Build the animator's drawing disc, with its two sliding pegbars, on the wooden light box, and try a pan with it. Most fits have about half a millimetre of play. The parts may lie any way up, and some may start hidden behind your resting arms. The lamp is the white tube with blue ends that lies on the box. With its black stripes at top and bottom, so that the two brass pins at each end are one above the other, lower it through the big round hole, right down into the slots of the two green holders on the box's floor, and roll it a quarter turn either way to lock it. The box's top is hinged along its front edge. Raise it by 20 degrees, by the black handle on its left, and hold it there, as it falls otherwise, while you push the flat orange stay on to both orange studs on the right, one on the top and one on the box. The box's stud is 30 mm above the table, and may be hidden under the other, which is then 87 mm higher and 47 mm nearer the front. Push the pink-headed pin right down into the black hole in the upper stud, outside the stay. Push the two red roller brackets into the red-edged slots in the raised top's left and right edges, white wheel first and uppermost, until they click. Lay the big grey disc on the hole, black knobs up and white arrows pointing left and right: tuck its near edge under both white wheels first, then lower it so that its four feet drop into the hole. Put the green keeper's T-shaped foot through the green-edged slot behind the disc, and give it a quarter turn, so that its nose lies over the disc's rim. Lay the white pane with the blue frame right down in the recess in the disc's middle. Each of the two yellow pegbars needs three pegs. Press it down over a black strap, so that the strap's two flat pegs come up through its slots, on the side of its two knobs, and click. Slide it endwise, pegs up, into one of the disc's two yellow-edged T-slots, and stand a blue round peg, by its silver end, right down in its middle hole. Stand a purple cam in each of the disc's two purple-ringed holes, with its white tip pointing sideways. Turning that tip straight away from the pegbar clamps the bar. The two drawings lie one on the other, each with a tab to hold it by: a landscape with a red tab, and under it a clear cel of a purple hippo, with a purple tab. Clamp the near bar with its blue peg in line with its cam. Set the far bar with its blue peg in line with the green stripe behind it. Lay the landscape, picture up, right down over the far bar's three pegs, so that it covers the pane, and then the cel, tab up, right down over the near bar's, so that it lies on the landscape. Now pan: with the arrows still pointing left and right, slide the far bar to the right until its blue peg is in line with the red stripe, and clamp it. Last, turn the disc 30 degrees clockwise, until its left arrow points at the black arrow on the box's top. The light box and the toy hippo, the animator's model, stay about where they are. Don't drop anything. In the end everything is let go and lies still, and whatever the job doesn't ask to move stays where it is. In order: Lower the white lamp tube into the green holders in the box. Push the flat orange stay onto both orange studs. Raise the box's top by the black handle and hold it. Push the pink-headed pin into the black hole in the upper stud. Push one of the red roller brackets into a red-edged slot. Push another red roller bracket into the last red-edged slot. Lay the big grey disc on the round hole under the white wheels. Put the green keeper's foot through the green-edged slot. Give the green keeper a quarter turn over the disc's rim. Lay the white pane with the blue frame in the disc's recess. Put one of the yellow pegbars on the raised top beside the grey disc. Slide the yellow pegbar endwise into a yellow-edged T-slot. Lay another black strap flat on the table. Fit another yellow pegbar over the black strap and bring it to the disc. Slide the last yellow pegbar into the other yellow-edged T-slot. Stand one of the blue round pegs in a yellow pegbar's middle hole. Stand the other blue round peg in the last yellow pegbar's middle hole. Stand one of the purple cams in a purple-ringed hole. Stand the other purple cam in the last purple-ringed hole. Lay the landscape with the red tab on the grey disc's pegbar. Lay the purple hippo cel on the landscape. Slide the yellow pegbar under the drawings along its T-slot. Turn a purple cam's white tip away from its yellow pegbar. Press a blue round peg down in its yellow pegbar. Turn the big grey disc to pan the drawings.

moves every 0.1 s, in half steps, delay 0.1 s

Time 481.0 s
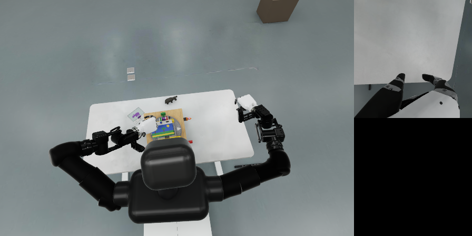C562 R593748399476594524480471594030e612700293 L461747365488582556598500522046e392674296

L446464574490478485500
L453492567492482487500
L456514557489482489500
L461526551491484491500
